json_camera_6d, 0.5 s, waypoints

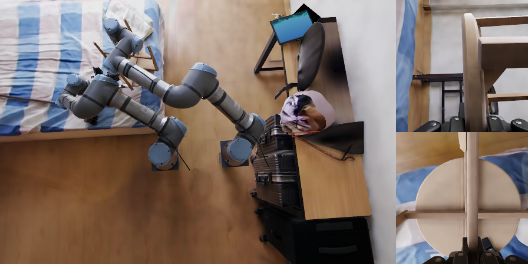R -413 -453 1442, -2 17 99, -13 98 -17, 12. L -496 -391 1602, 92 -38 6, 0 -16 -99, 19. Camera 2006, 0 -17 -99
{"right": {"position": [-0.413, -0.453, 1.442], "rotation": [0.991, 0.132, -0.006, -0.131, 0.977, -0.166], "gripper": 0.012}, "left": {"position": [-0.496, -0.391, 1.602], "rotation": [-0.384, -0.912, 0.146, -0.001, -0.158, -0.987], "gripper": 0.019}}

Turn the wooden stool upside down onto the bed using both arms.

{"right": {"position": [-0.417, -0.450, 1.445], "rotation": [0.993, 0.116, -0.026, -0.119, 0.978, -0.169], "gripper": 0.000}, "left": {"position": [-0.494, -0.388, 1.603], "rotation": [-0.391, -0.908, 0.153, -0.016, -0.160, -0.987], "gripper": 0.000}}
